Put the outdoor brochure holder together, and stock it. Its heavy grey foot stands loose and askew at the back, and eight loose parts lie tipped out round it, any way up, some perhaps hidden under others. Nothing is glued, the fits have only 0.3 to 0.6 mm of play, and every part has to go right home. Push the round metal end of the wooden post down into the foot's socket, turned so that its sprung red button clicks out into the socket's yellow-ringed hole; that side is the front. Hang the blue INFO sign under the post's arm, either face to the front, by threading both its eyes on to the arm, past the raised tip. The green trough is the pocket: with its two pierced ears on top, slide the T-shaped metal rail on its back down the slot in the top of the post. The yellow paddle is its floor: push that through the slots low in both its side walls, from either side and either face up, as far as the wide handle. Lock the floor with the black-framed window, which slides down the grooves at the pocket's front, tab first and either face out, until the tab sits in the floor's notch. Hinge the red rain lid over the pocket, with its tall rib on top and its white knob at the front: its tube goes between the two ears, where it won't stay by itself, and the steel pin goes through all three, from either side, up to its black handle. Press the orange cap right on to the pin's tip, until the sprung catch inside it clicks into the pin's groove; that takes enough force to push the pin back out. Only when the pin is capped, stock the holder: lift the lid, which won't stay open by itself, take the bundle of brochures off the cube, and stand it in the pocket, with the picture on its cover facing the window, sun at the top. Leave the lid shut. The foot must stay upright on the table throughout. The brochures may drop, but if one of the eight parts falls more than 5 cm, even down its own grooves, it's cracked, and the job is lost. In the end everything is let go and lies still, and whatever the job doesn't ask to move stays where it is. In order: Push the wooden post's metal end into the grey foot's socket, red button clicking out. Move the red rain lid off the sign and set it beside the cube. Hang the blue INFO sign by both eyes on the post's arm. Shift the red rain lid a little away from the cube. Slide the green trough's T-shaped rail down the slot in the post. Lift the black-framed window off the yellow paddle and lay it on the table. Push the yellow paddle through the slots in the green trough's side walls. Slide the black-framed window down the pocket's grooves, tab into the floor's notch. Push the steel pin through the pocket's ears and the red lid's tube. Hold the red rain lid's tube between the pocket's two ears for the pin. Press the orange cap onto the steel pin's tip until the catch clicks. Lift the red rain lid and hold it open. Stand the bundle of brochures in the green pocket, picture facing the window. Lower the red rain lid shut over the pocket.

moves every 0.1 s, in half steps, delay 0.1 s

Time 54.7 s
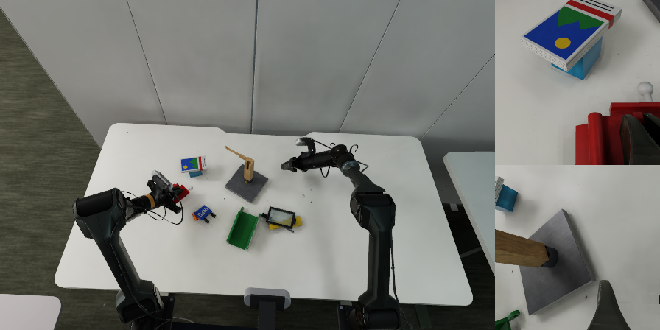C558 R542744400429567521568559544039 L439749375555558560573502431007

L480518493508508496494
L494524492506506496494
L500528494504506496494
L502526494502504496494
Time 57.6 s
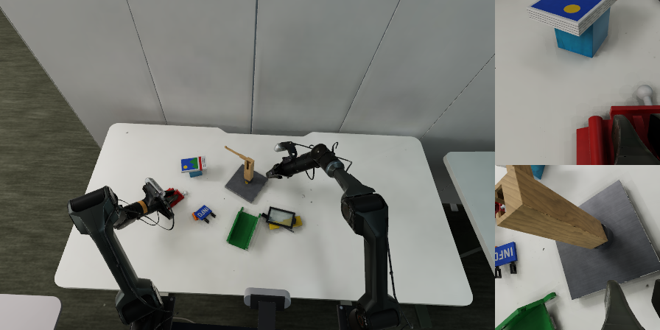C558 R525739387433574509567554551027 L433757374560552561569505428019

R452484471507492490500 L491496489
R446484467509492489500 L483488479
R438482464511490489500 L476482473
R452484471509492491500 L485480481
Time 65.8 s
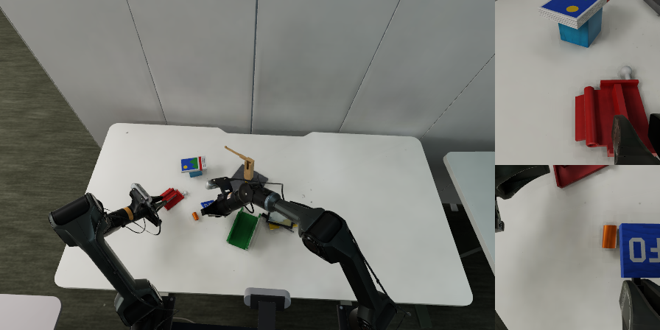C558 R473741349439579501572555542005 L425750365560552561569505428019

R528478502459536511496 L518492507504502502540
R528478502459534511496 L537484514508504501540
R526478500463532510496 L557474520514504503537
R524480500464528508496 L572466524518506505518
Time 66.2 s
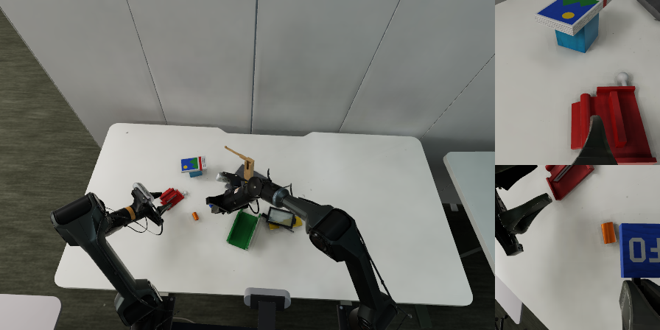C558 R476736350434575498574565515005 L428749366560551561569506428059

R520484499468524508497 L570466524518504505507
R520486499470522508496 L571464520518504507500
R520486499470522508496 L575464517520504507500
R520484499470522508496 L573466513520504507500
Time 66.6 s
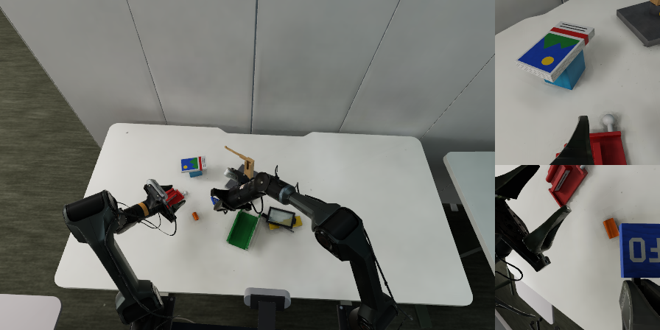C558 R478732350430572497572570495005 L440743369561547564566515426071

R520482501468522508496 L575466507520502507500
R520480501469524510497 L576464501521502509500
R518482501471522510496 L572464499519502509500
R518480501471522510496 L572464493519502511500
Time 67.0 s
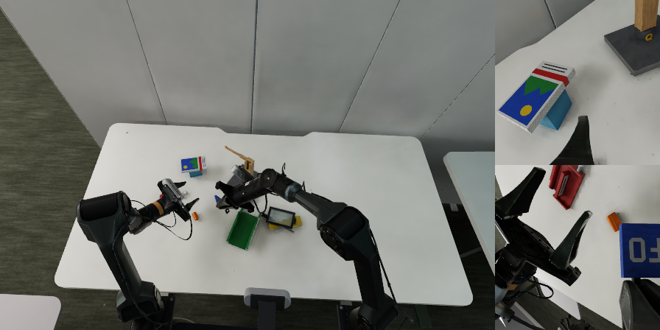C558 R481728350426568495567571477005 L453738369561543567563525426071

R518480501469522510496 L571466485521502511500
R518480501469522510496 L569468482519502511500
R520478501469520510496 L564468474521502515500
R520476501469520510496 L564468466521500515500
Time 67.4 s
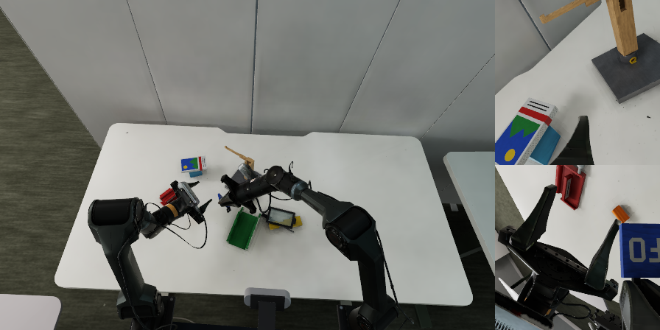C558 R483723350422563495559570459005 L465732366560540569559536428071

R518478501469520510496 L558472462519500515500
R516484501475516510496 L547474459519500517500
R512490499478512507496 L536478460517500517500
R510494499484510505496 L526482462515500515500
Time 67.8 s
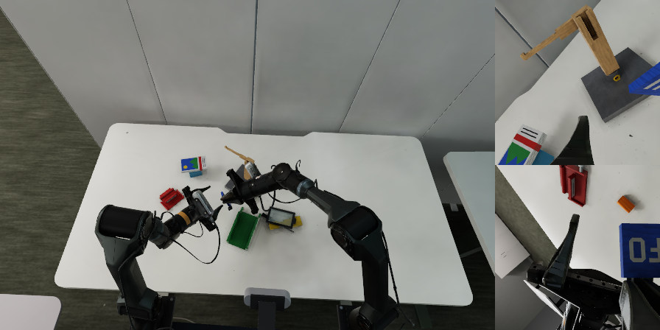C558 R485719351419558495551566445005 L475728358558538572554549431071

R510498499486508505496 L520486469513498511500
R508498499488506505496 L517488477511498509500
R508502499490506503497 L511492487506498506500
R506504500492504501496 L507494490506500506500
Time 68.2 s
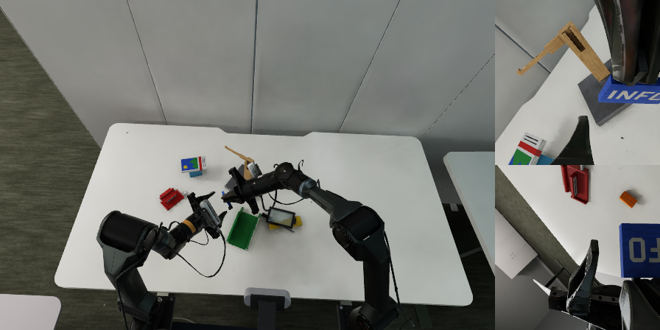C558 R485717351418556495548565441005 L478726353556537574550556434071

R506506498494502500496 L505494488504500506500
R506506500494502500496 L505494484506500508500
R506506500 L505494484504500506500
R504506500 L505498486504500506500
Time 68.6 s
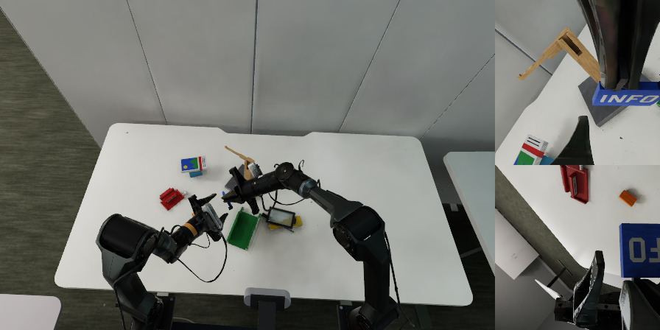C558 R485717351417556495547564439005 L479725351555537575548559435071

R504504500 L505496488504500506500
L503496492504500504500
L502496498
hold
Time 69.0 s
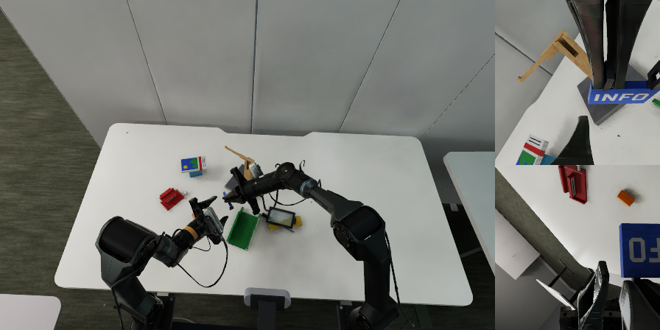C558 R486717351417556495547563438005 L480724348554537575546562436071

hold
hold
L513504517
L520508529500498500500
L522512537
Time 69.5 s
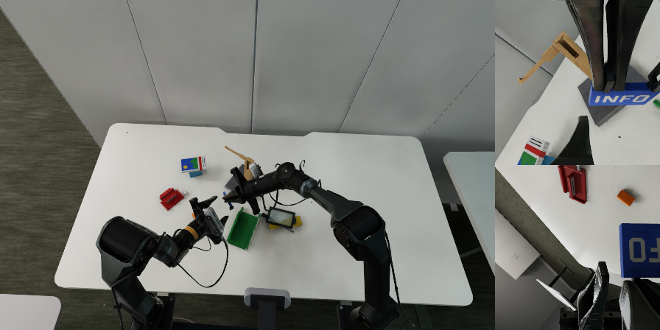C558 R486717351417556495546563438005 L481724349554537576546562437071

L520514535
L518518529496496502500
L513516519
L509516515
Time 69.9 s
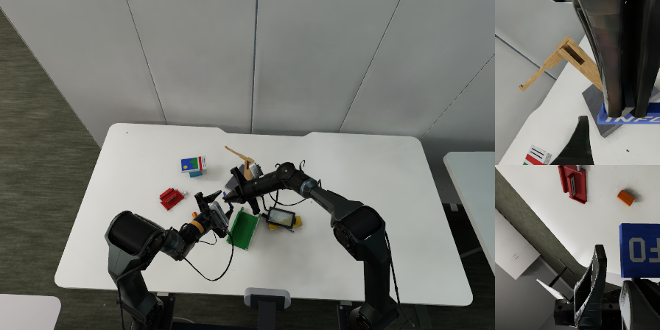C558 R486717351417556495546563438005 L484725354553535577547563438071

L509516515
L511516517
L513516517
L511516515
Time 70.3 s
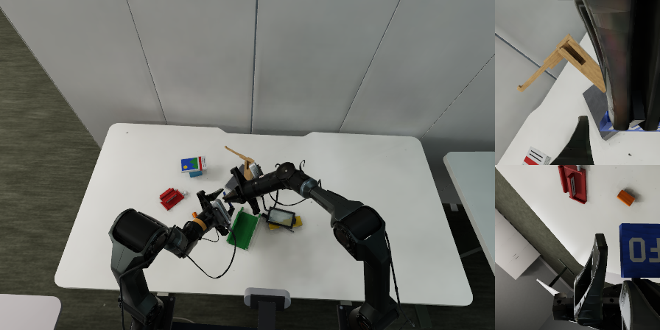C558 R486717351417556495546563438005 L485725356553536577548562438071

L509516511
L504514508
L502512504498500502460
L502510504498500502460
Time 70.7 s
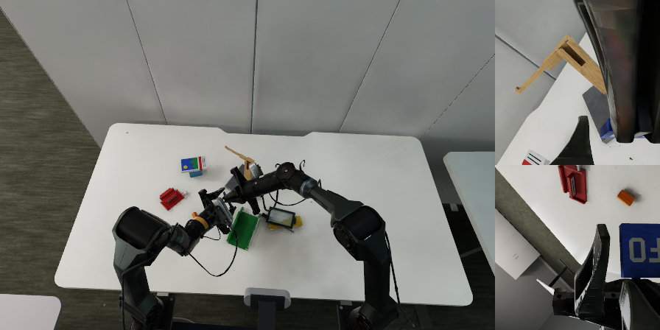C558 R486717351417556495546563438005 L486726357552536577548562438071

L502510504498500502460
L500508506498500500460
L500508504498500500460
L500506502498500500460
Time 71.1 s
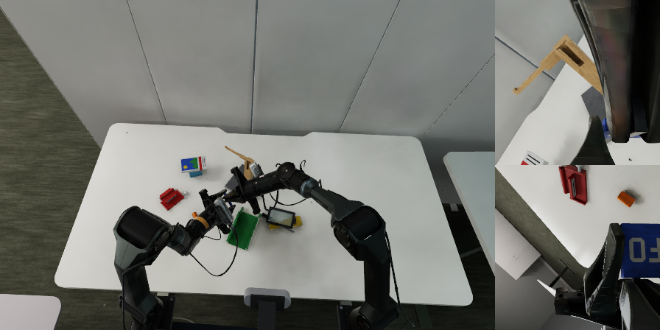C558 R486717351417556495546563437005 L487727358553536577547562438055

L500506500
L500504500
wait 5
R498498498500500500514
R498498498500500500512
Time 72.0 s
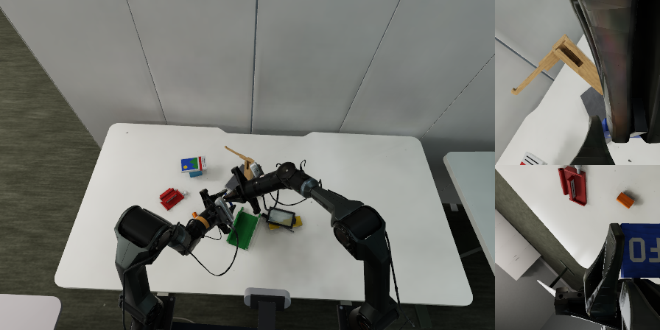C558 R487718351417556495546563437006 L487727358553537577547562438055

R498498498500500502508
L502494500
L502492502
L502492500
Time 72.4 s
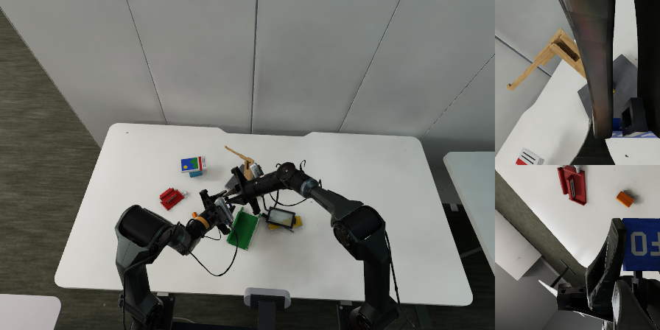C558 R486718351417556495546562436016 L486729358552539576547562437055

R516488501 L502492502
R532478502 L502492502
R554466505 L502494500
R571458510 L500494500
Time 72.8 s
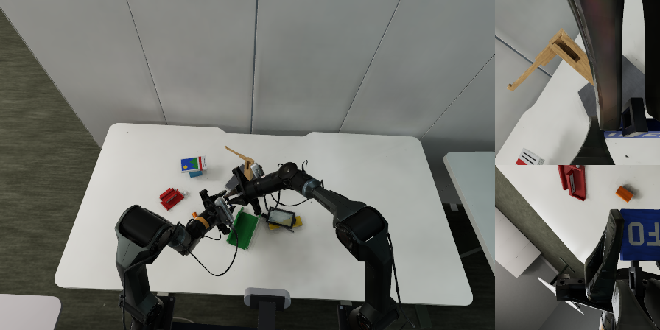C558 R488715350417555494546563437016 L486728358552538576547562437055

R557472510 L500496500
R532488506
R514500503
R506506502
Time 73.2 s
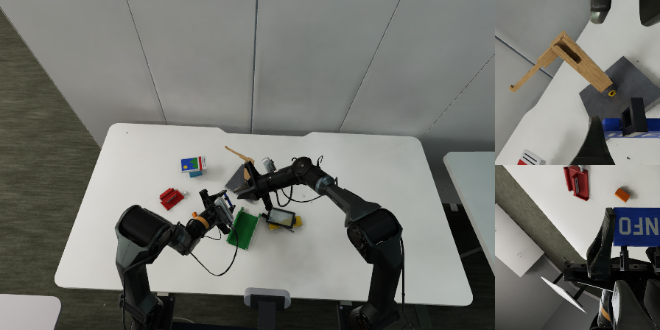C558 R496710351416554495544563437016 L487728358552537576547562437055

R506504502
R506504502
R504504502
R504502502
hold
